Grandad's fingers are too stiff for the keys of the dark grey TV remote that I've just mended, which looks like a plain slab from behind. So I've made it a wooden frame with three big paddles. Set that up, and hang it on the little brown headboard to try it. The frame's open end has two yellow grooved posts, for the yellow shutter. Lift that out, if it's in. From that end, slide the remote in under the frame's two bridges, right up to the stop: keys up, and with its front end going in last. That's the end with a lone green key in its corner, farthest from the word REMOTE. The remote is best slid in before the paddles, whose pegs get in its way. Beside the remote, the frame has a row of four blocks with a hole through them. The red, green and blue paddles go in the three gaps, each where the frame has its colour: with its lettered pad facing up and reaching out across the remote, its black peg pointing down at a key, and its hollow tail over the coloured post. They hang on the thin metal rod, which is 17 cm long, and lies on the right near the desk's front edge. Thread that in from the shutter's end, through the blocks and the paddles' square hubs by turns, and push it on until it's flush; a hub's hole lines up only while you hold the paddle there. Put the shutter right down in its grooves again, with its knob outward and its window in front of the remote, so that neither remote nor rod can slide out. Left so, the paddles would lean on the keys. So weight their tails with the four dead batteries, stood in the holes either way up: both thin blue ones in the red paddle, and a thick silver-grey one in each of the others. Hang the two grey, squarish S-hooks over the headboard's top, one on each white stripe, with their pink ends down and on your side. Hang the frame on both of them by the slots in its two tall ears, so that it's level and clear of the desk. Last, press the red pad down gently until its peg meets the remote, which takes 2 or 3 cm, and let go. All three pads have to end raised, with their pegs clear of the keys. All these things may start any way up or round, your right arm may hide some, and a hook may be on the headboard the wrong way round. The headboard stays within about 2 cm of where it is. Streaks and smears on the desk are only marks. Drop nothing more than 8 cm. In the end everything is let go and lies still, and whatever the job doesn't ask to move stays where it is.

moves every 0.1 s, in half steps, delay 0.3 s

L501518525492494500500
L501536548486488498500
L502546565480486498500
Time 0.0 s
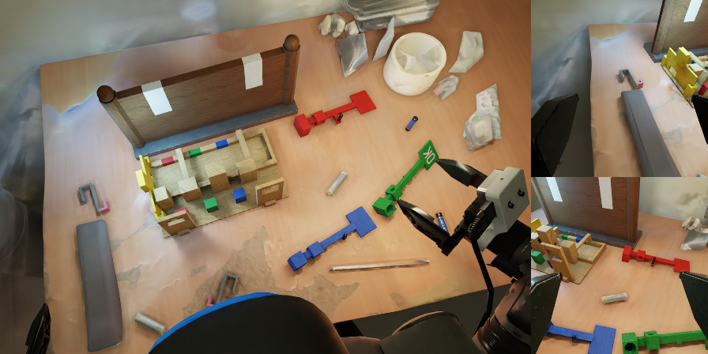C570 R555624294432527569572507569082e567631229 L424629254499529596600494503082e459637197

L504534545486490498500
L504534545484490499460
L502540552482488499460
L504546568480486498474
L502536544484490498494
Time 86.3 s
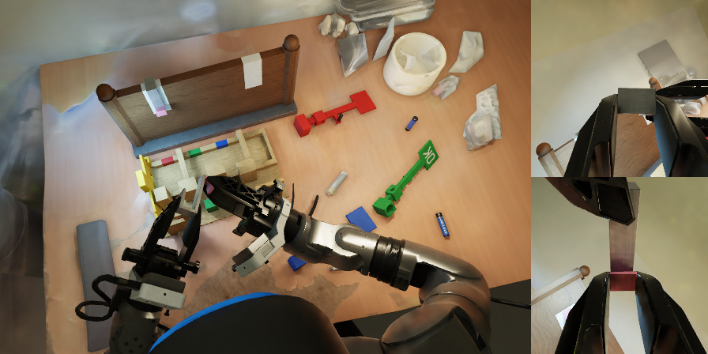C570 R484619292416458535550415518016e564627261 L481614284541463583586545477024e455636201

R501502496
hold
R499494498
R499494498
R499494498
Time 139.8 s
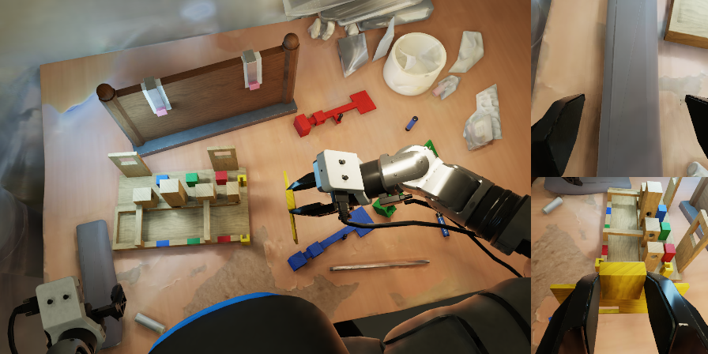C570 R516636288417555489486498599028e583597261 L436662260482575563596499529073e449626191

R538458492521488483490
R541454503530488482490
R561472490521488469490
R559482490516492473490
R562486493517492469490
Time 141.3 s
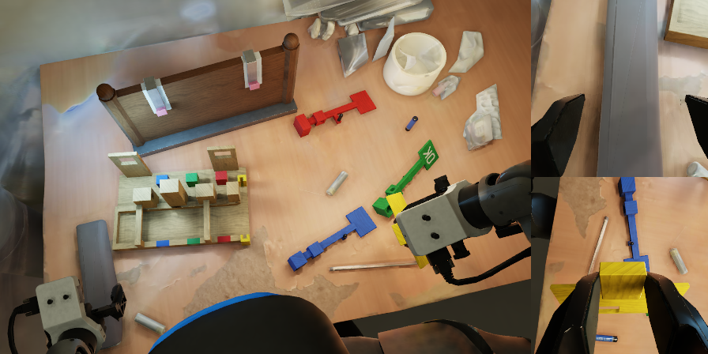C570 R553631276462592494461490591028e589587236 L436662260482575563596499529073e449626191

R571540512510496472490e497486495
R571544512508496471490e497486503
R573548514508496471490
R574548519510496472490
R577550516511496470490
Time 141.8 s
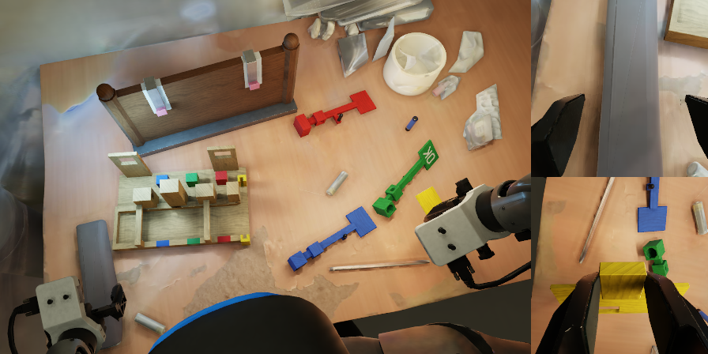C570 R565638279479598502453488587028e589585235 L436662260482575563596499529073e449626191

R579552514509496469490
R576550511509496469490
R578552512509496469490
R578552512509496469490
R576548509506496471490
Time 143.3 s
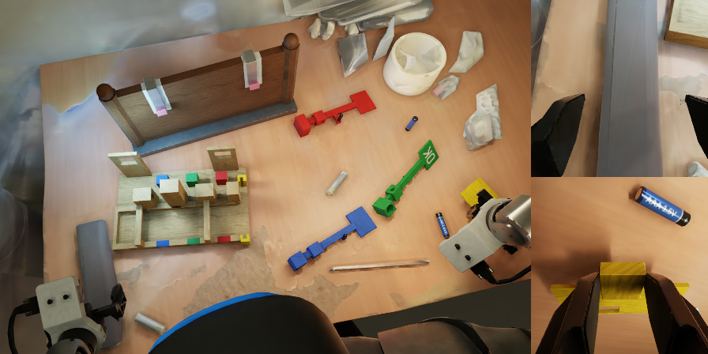C570 R594661288520596521438496578028e589589242 L436662260482575563596499529073e449626191

R528506497501502490490
R528506496501502490490
R526504495500502492490
R523504494500504494490
R521502493498504493490
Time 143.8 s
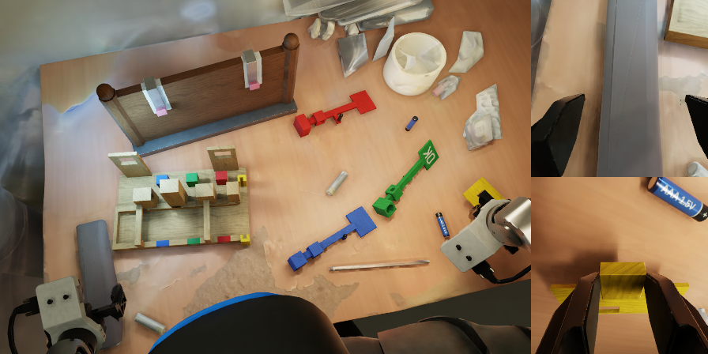C570 R596663289523595522437497578028e589590243 L436662260482575563596499529073e449626191

R518500495497504495490
R518498495497502495490
R516498494
R516498494
R516498494
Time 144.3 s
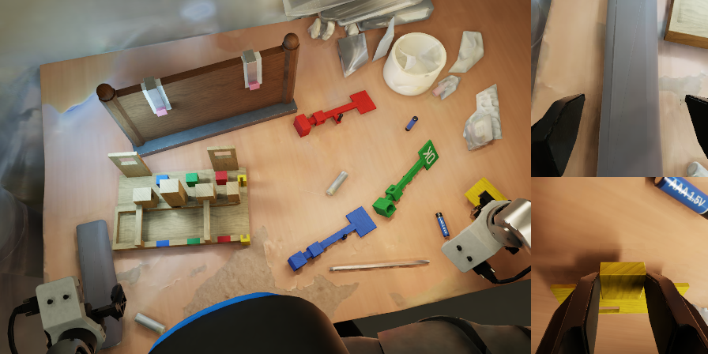C570 R597663289524594522437498578028e589591243 L436662260482575563596499529073e449626191

R516498494499504496490
R516498494499504496490
R516498496499504496490
R516498496499504496490
R516498496499504496490
R516498496499504496490
R516498496499504496490
R516498496499502496490
R514498496
R509498498
R506498500
R506500500
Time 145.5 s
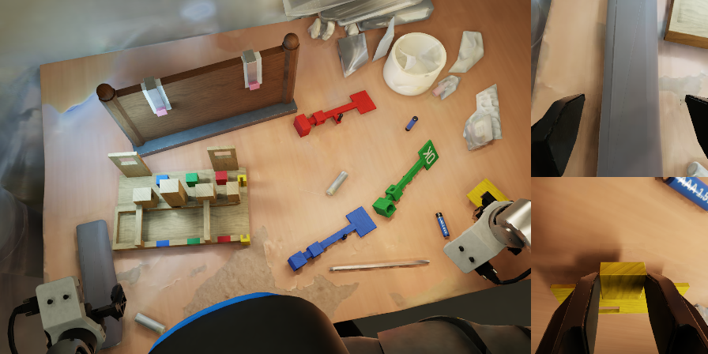C570 R598663288525594521438499578028e589591243 L436662260482575563596499529073e449626191

R506500500
R507500498
R505500497
R505500497
R505500497
R505500497
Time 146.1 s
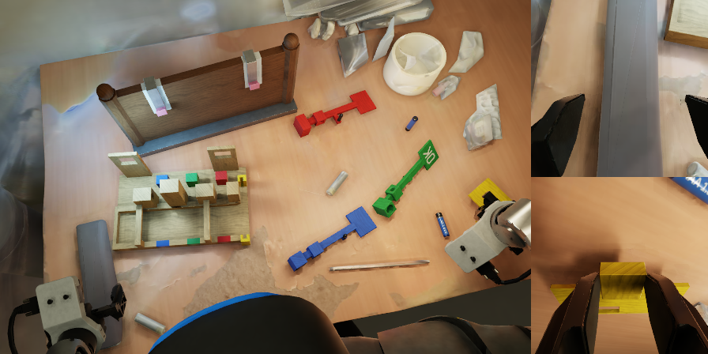C570 R599663288525594522438499578028e589591243 L436662260482575563596499529073e449626191

R505500497
R505500497
R505500497
R505500497
R503500497
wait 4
R498510501
R499518502
R501522498
R504518495
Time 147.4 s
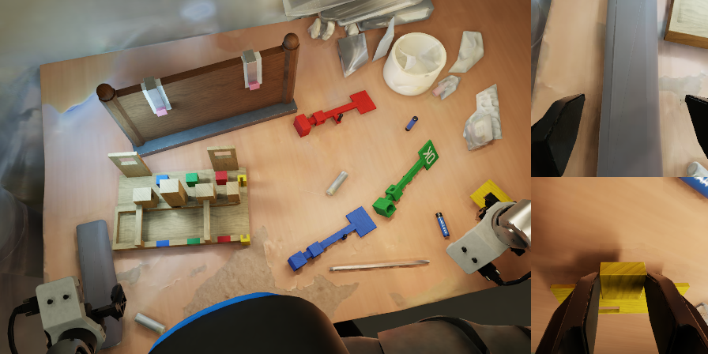C570 R599663288526594521438500578029e589591243 L436662260482575563596499529073e449626191

R504516495
R503514497
R503512497
R503510497
R502510499
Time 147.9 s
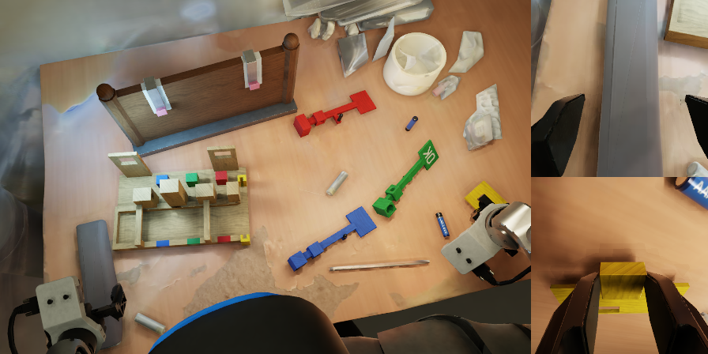C570 R599667288525594522437499578029e588593244 L436662260482575563596499529073e449626191

R500512500
R501508498
R502504499
hold
hold
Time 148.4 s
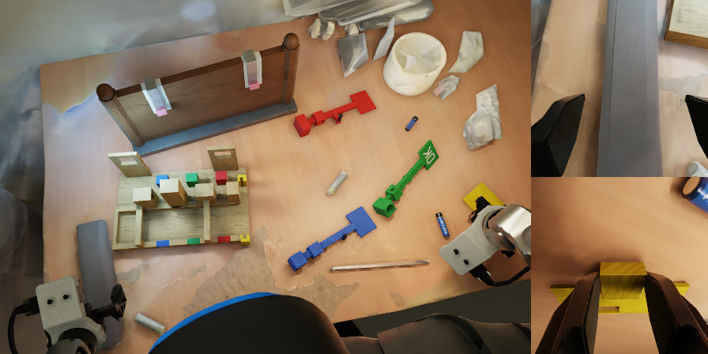C570 R599669288526594521437499578029e588595244 L436662260482575563596499529073e449626191

hold
hold
L501510496
L500518494499500502500
L498522493
L499516498
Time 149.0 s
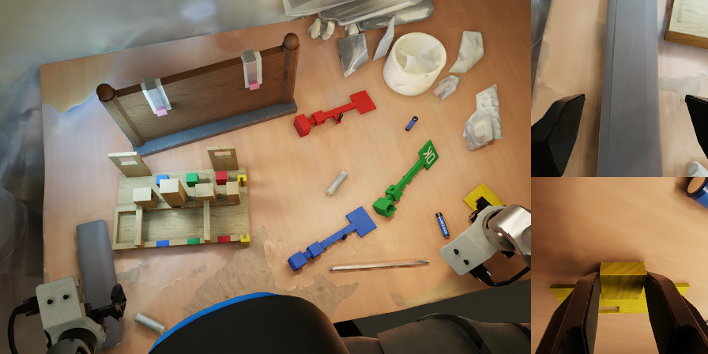C570 R599669288526594521438499578029e588595244 L436662260482575563596499529073e449626190

L499512502
L500514506
L500512506
L498512508
L498512508
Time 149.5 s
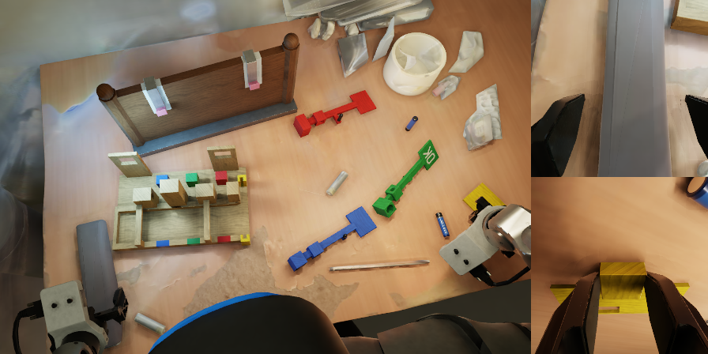C570 R599669288526594521438500578029e588595244 L436665259481576563596500529073e450626190

L500510508
L500506506
L501502504
L501500502502502501460
L501500502502502501460
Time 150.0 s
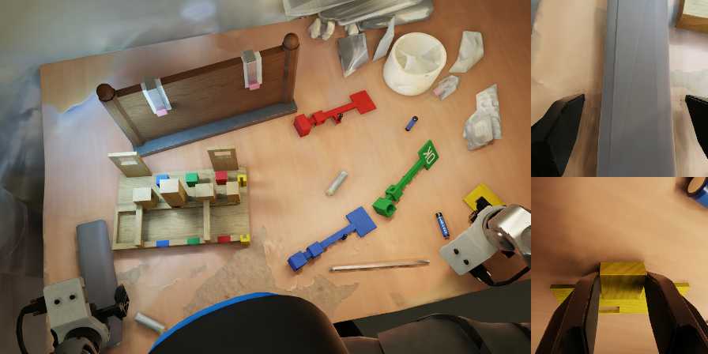C570 R599669288526594521438500578029e588595244 L435667260481576563596500529073e450627191

L502500501501500502460
L500502500499500502460
L502502501500500500460
L502502501500502500460
hold
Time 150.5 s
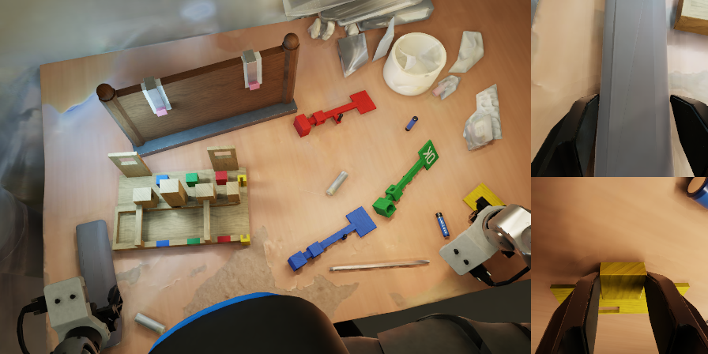C570 R599669288526594521438499578029e588595244 L435667261481575563596500529051e450627191

hold
hold
hold
R500500500500502500515
R500500500500502500515
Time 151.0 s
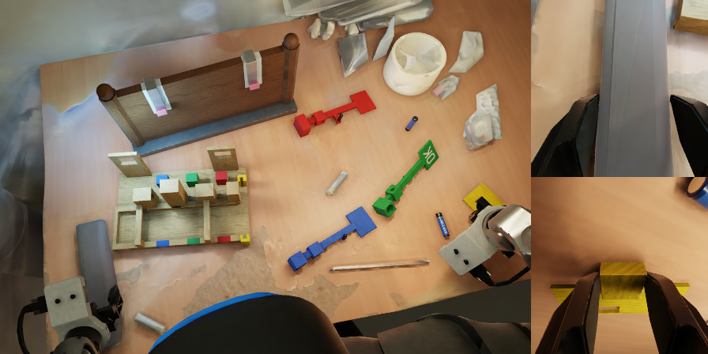C570 R599669288526594521438499578029e588595244 L435667261481575564596500528051e450627191

R500500500500502500512
hold
hold
hold
hold
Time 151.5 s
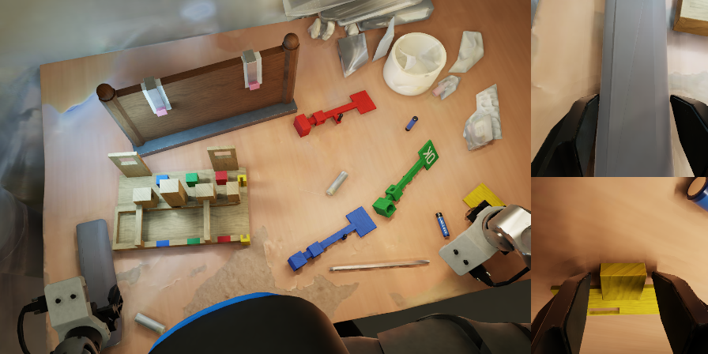C570 R599669288526594521438499578042e588595244 L435667261481575564596500528051e450627191

R497482497 L500482500
R491466493 L501464498
R469450499504492509500 L518442497501504488490
R448444514509484519500 L533424501509508476490
R431452522511474528530 L547432497510512463490
R425462529511470534530 L554444494510514457490
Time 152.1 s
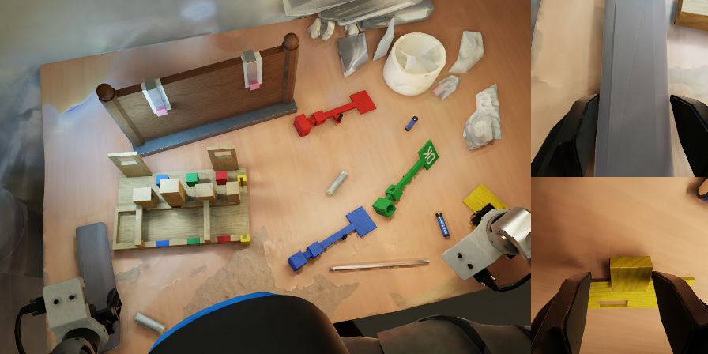C570 R599665285527594520438501579042e589592242 L436664259483577562596500528051e449626190

R426468527510468536517 L556452493511516455490
R429472522509470536500 L558454494511516453490
R432472518509470534500 L557456491511514453490
R433472516507470533500 L556454493511514453490
R433472516507470533500 L555456497511514453490
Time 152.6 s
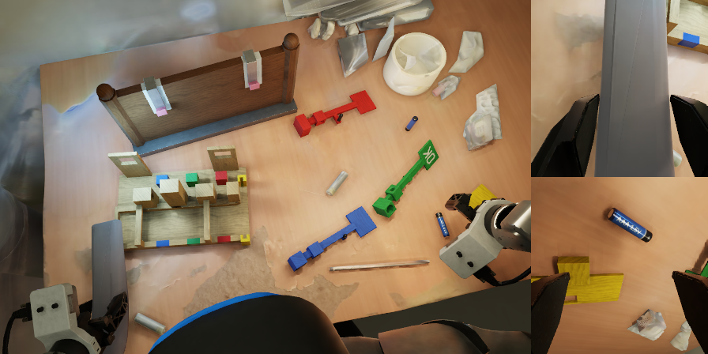C570 R586658289503596528426483565072e589587240 L446655257508576565595474519051e447622189

R433472516507470533500 L554456499509516453490
R434472514509470536500 L553460503509516453490
R436472513507470533500 L552460507509516453490
R435474509505470533500 L551464510510514451490e489494509
R434476506505470533500 L551466510508516450490e488494511
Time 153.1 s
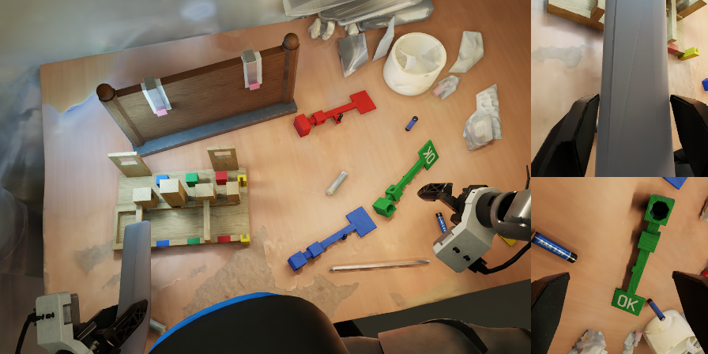C570 R571652293473591532421460546072e588586243 L457648255539565565582443507051e446620187

R432476504505470535500 L548468520510514451490
R431478501503472532500 L547468524510514451490
R428478498503472532500 L546472528508514450490
R424478495503472532500 L544474527508516448490
R424480491504472530500 L541476530508516450490
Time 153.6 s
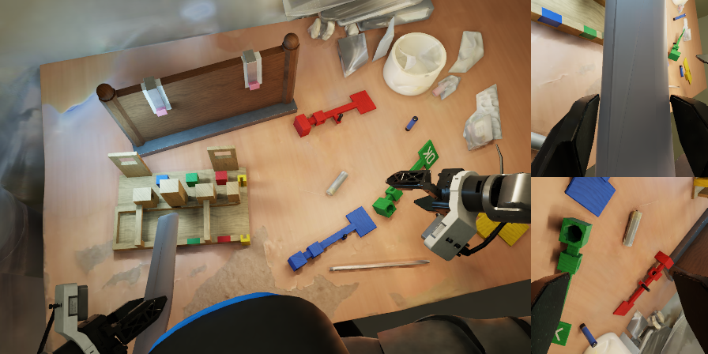C570 R554645297441576527426436521072e587588250 L468642258567542561557418495051e444621192

R423482486502472530500 L537484531504514455490
R446490487498480520500 L524488524503510468490
R444492484499480518500 L523488523502510470490
R435490481500480521500 L523486527505510468490
R434484483502480521500 L523484527507510469490
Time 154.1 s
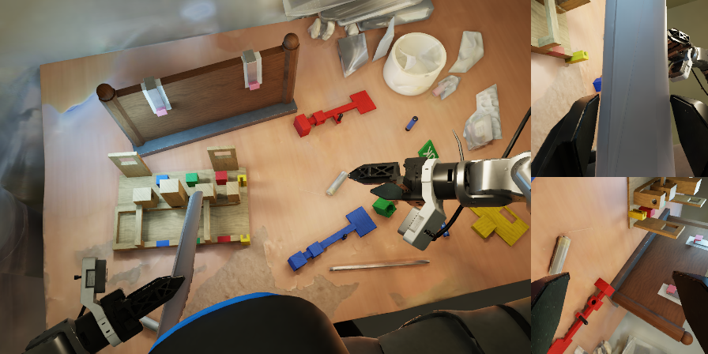C570 R539640298423561518439421505072e585591256 L476639264581518555529405487051e444627201

R433488479501480519500 L522486525507510469490
R429486480501480519500 L521486527507510469490
R423484478503478520500 L523486529507510469490
R423484478503478520500 L523486529505510468490
R423482478502478521500 L522484531507510469490
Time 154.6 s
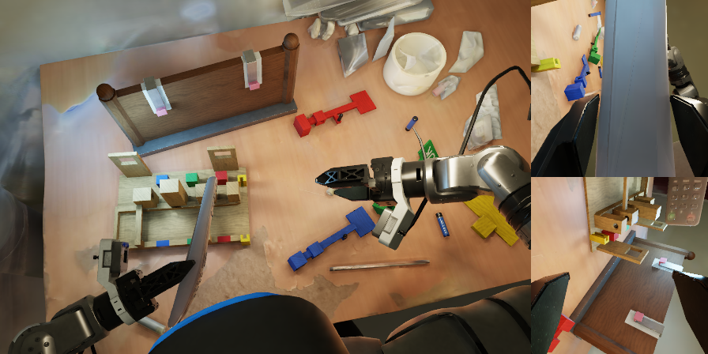C570 R522637295411546506454412494072e583599260 L481638270587496549505401484051e447631210

R429484478503480520500 L521484529506508471490
R453490482501486513500e482514520 L513486520506506479490
R460492487502488509500e484508518 L506488510506504487490e496494515
R462488489503488511500 L502486507506502493490
R460486489502488513500 L503484505505500495490
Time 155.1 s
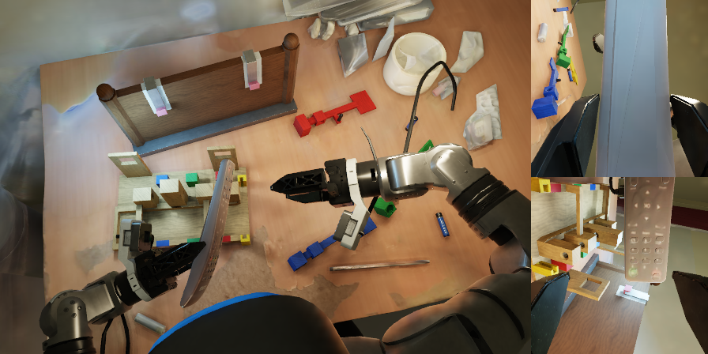C570 R507634291406533494468406487072e578608265 L485637275588478543484403483051e449633219

R469488491504492509500 L502476507508500494490
R473488492502492507500 L500478506508500494490
R477488493502494507500 L500478506508500494490
R479488494502494507500 L500478506508500494490
R485490496503496505500 L500480506507500496490
